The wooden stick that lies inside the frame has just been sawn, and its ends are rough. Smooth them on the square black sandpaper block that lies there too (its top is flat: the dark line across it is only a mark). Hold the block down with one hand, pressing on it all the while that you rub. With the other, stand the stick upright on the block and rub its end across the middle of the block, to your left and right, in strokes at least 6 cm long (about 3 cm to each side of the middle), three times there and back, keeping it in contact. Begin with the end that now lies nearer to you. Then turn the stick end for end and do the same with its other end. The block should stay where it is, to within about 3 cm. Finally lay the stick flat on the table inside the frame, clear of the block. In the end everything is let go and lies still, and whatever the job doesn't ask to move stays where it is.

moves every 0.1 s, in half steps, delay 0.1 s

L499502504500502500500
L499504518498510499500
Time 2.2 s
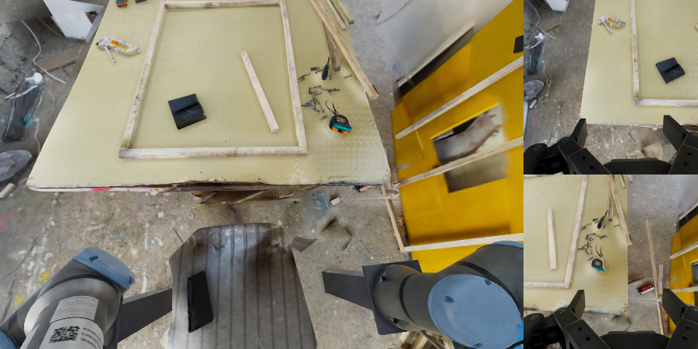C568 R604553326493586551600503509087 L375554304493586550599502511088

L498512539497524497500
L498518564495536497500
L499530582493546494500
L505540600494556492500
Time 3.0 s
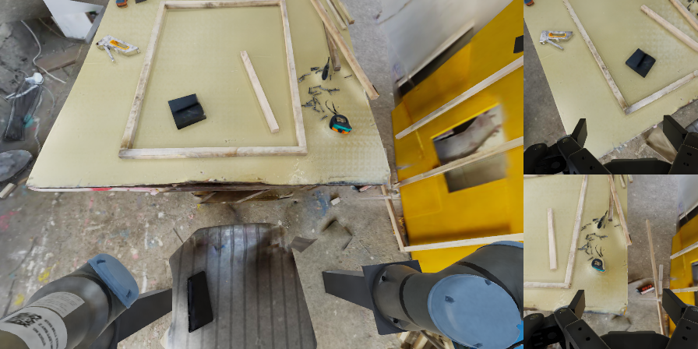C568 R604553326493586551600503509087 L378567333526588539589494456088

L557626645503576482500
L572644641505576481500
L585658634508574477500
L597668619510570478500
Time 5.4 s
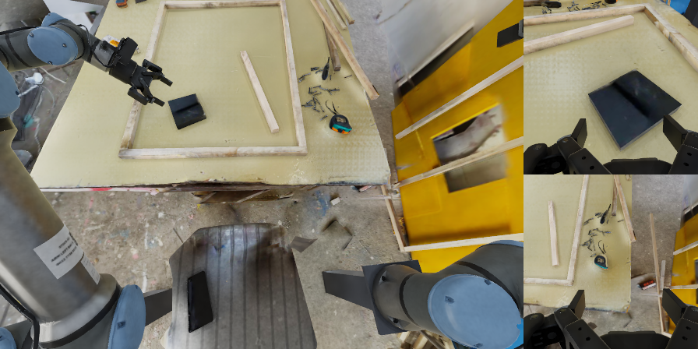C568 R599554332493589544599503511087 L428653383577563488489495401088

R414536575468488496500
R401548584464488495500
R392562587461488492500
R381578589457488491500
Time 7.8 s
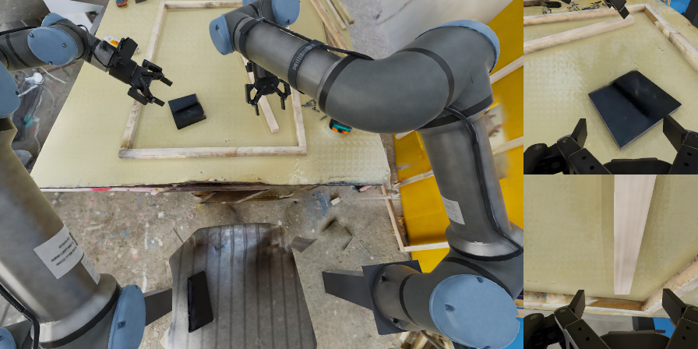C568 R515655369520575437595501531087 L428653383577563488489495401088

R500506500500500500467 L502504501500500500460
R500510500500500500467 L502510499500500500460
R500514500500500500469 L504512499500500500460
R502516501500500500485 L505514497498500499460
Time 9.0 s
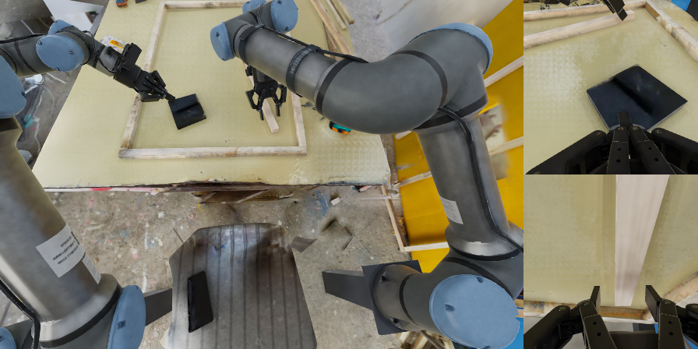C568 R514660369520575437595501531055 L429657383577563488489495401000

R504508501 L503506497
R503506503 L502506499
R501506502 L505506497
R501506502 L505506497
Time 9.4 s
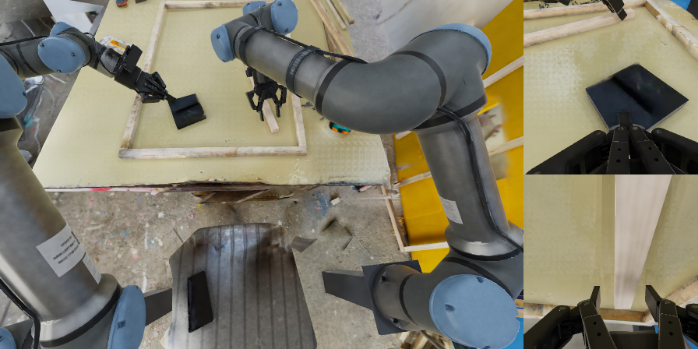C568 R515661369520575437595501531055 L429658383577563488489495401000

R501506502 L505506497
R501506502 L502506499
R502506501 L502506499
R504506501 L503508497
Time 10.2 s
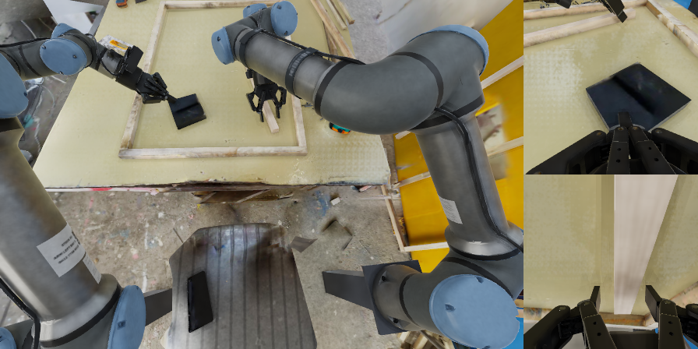C568 R515662369520575437595501531055 L430659383577563489490495401000

L503510495
L502508494
L502508494
L502508494
L502508494
L502508494
L502508494
L502508494
L502508494
L502508494
R500500500500502500460 L502508494
R500500500500502500460 L502508494
R500498500500500500460 L502508494
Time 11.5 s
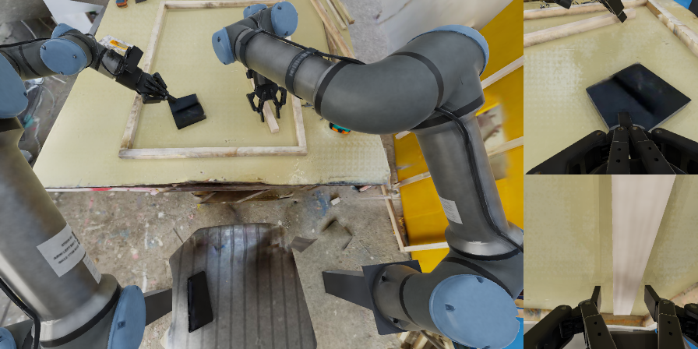C568 R515663369519575437595501530045 L430659383577563489490495401000

R499498502500500500463 L502508494
R500498500500500500475 L502508494
R498498501500500500475 L502508494
R498494499500500500475 L502508494
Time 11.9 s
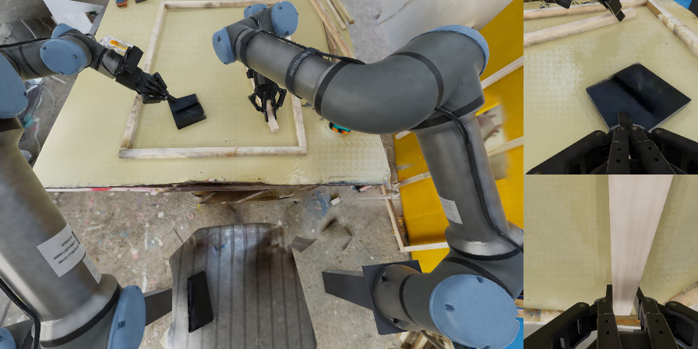C568 R515663369519575437595501530025 L430659383577563489490495401000

R498488501 L502508494
R498480501510500503490 L502508494
R497472503519500505490 L502508494
R495466505533500509490 L502508494
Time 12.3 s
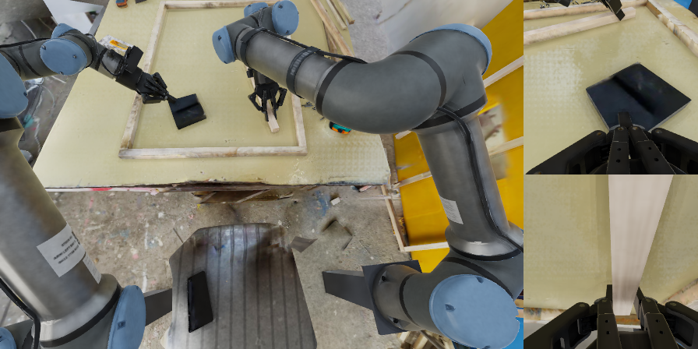C568 R515661369519577439595500530025 L430659383577563489490495401000

R490466506536500512490 L502508494
R488466505540500513490 L502508494
R488468505538500512490 L502508494
R488468505538500512490 L502508494
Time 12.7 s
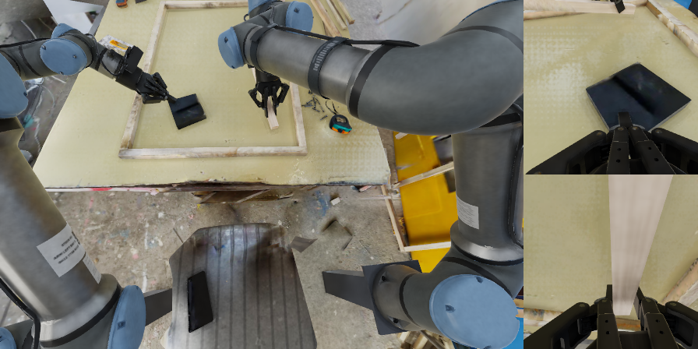C568 R514656370513590458595500530025 L430659383577563489490495401000

R488468505538500512490 L502508494
R486466505538502512490 L502508494
R486466505538502512490 L502508494
R486468507538500512490 L502508494
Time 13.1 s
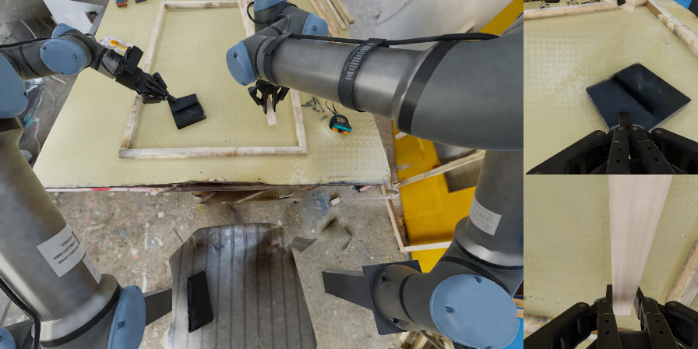C568 R512652371506598481596500529025 L430659383577563489490495401000

R486468507541500511490 L502508494
R486474505533500509490 L502508494
R489478501525500509490 L502508494
R494486500511500505490 L502508494
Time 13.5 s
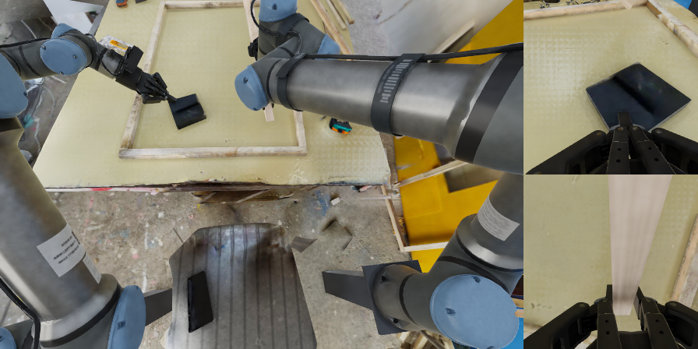C568 R511647373500600503596499529025 L430659383577563489490495401000

R496490499506500502490 L502508494
R498494501 L502508494
R496496501 L502508494
R496496501 L502508494
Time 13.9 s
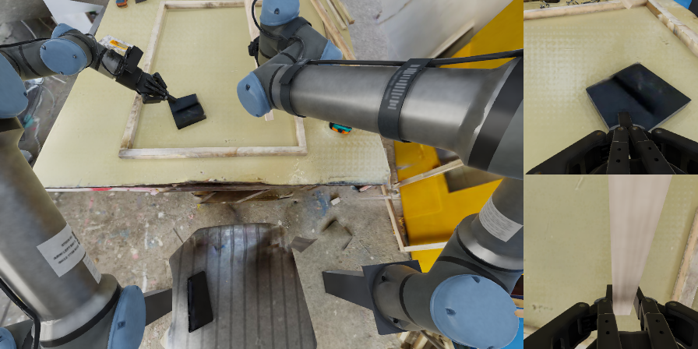C568 R510646373499600507596499529025 L430659383577563489490495401000

R496496499 L502508494
R498496499 L502508494
R498496499 L502508494
R498496499 L502508494
R498496499 L502508494
R500496500 L502508494
R500496500 L502508494
L502508494
L502508494
L502508494
L502508494
L502508494
L502508494
R490502506504500501490 L502508494
R464506519512498501490 L502508494
R424514538526496503490 L502508494
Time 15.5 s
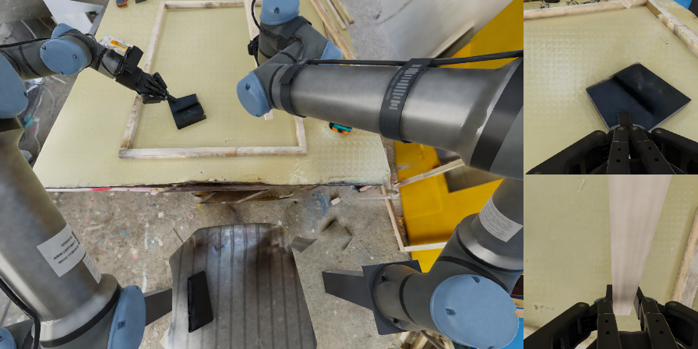C568 R509646373498600509596499529025 L430659383577563489490495401000

R387518551538494504490 L502508494
R358516553548496506490 L502508494
R341508547553498512490 L502508494
R332502534554500516490 L502508494
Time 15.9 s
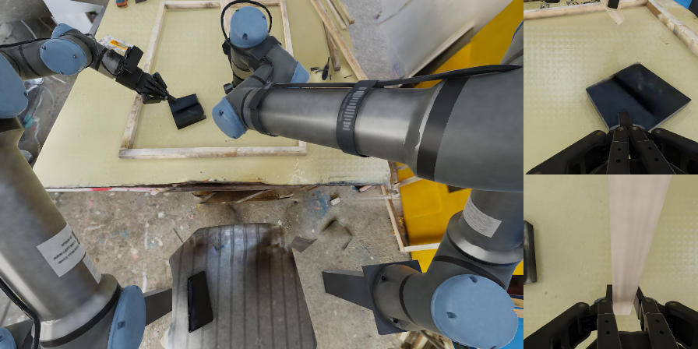C568 R488648382495594533595495531025 L430659383577563489490495401000

R336494517551500520490 L502508494
R349490501546502520490 L502508494
R373488489540504521490 L502508494
R405490485531504516490 L502508494
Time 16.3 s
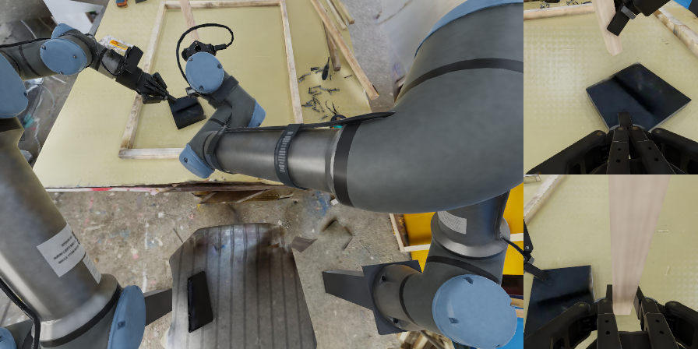C568 R459646385484578561596497529025 L430659383577563489490495401000

R441494487518502511490 L502508494
R475500493507502504490 L502508494
R492504498 L502508494
R498504499 L502508494
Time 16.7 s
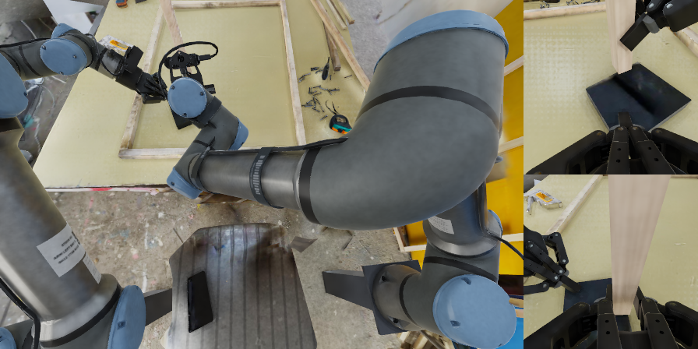C568 R449644383481569569596500527025 L430659383577563489490495401000

R498504499 L502508494
R498504499 L502508494
R498504499 L502508494
R498504499 L502508494
R500504500 L502508494
R500504500 L502508494
L502508494
L502508494
L502508494
L502508494
L502508494
R498504499 L502508494
R499508498 L502508494
R499508498 L502508494
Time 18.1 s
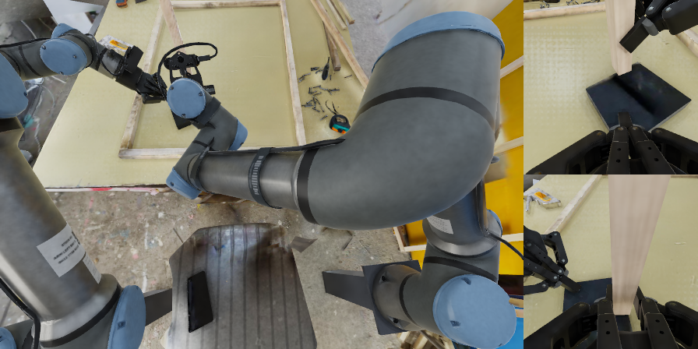C568 R449645383481569569596500527025 L430659383577563489490495401000

R499508498 L501508496
R501508498 L501508496
R501508498 L501506496
R501504498 L501506496
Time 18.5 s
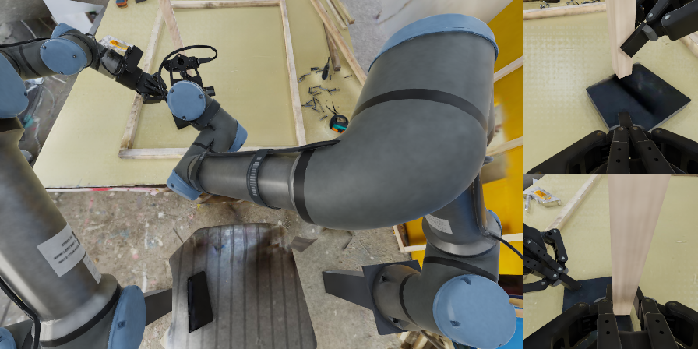C568 R449646383481569569596500527025 L430659383577563489490495401000

R501506498 L501506496
R501506498 L501506496
R501508498 L501506496
R499508498 L501506496
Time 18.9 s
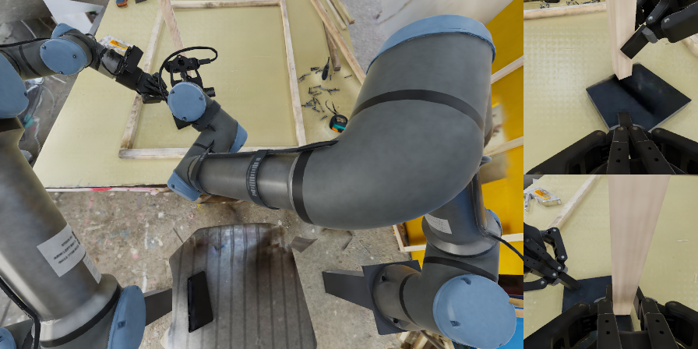C568 R449647383481569569596500527025 L430659383577563489490495401000

R499508498 L501506496
R499506498 L501506496
R501506498 L501508496
R501506498502498501490 L501506496
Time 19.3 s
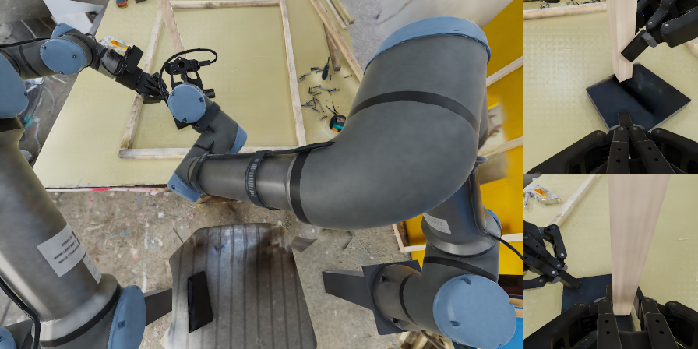C568 R449648383481569569596500527025 L430659383577563489490495401000

R501506498 L501506496
L501506496
L501506496
L501506496
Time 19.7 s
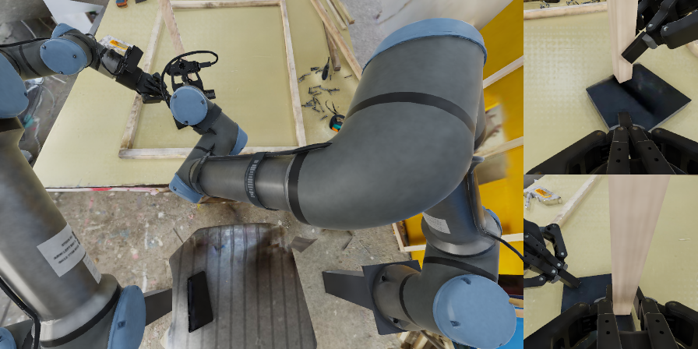C568 R449649382480569570596500528025 L430659383577563489490495401000

L501506496
L501506496
L501506496
L501506496
L501506496
L501506496
L501506496
L501506496
L501506496
L501508496
R500504500 L501508496
R500506500 L501506496
R500506500 L501506496
R501506498 L501506496
R501506498 L501506496
R501506498 L501506496
R501506498 L501508496
R501506498 L501506496
R501506498 L501506496
R501506498 L501506496
R501506498 L501506496
R501506498 L501506496
R501506498 L501506496
R501506498 L501506496
R501506498 L501506496
R501506498 L501506496
R495504497 L501506496
R489502495 L501506496
R483502493 L501506496
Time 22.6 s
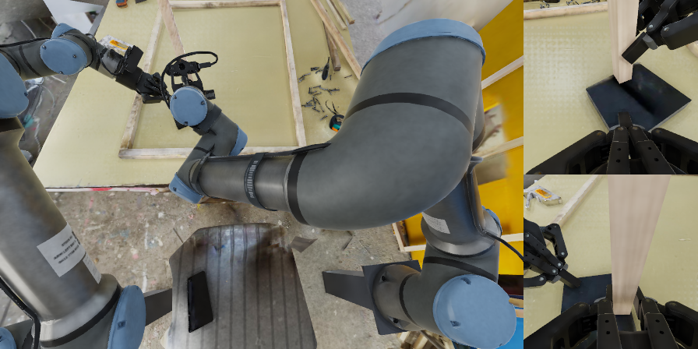C568 R448649382480568570596500528025 L430659383577563489490495401000

R481502493 L501506496
R481502495 L501506496
R481502495 L501506496
R481502495 L501506496
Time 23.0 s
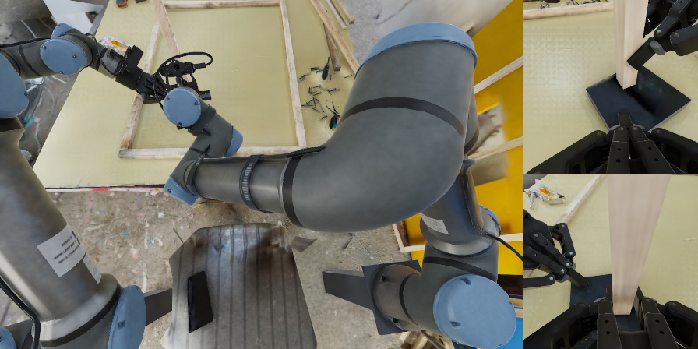C568 R445649381480569570596500528025 L430659383577563489490495401000

R481502493 L501508496
R481502493 L502506494
R481502493498500499490 L501506496
R481502495 L501506496
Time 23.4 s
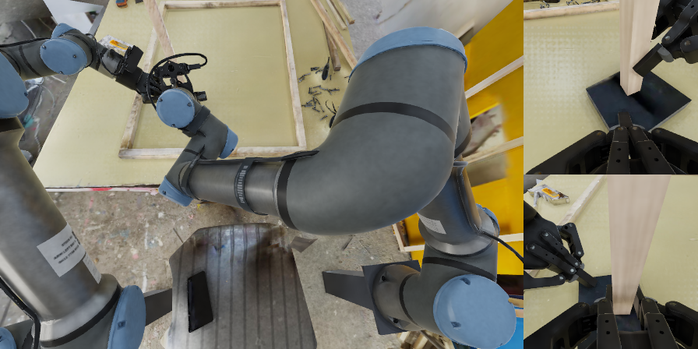C568 R442649380480569570596500528025 L430659383577563489490495401000

R481502495 L501506496
R481502495 L502506494
R481502493 L502506494
R481502493 L501506496
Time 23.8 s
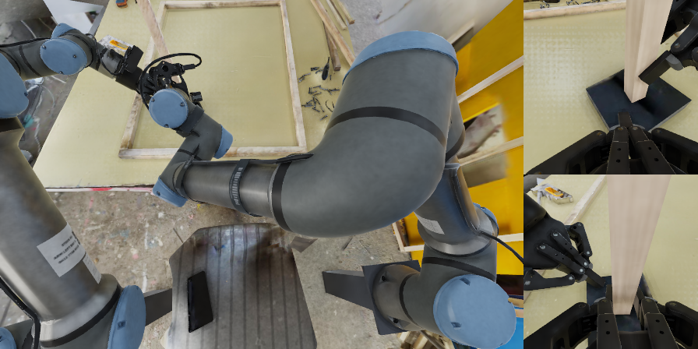C568 R439649380480569570596499528025 L430659383577563489490495401000

R481502493 L501506496
R481502495 L502506494
R481502495 L502506494
R481502495 L501506496
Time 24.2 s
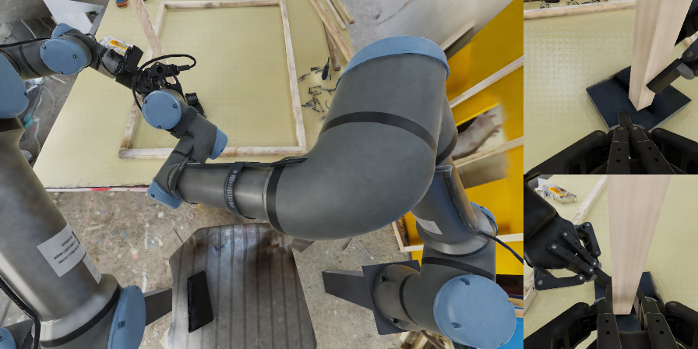C568 R435649379480569570596499528025 L430659383577563489490495401000

R481502493498500499490 L501506496
R481502493 L501506496
R481502493 L502506494
R483502495 L502506494
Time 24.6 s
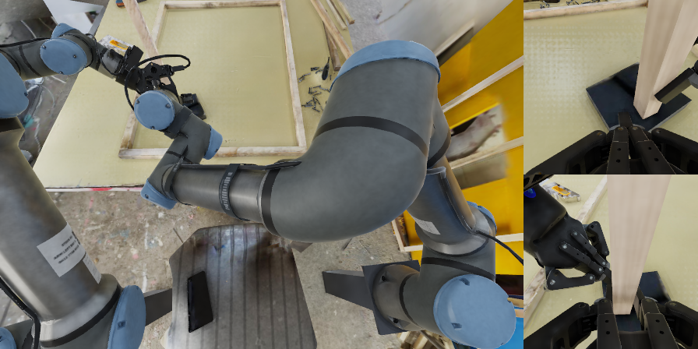C568 R432649378481570569596499528025 L430659383577563489490495401000

R485502496 L502506494
R496500499 L501506496
R506500502 L501506496
R514500504 L502506494
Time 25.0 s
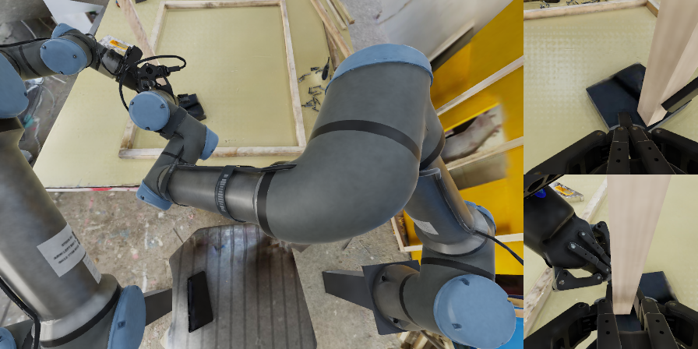C568 R430649377480570569596500528025 L430659383577563489490495401000

R519500505 L502506494
R523500508 L501506496
R523500508498502499490 L501506496
R500500500500500500490 L502506494
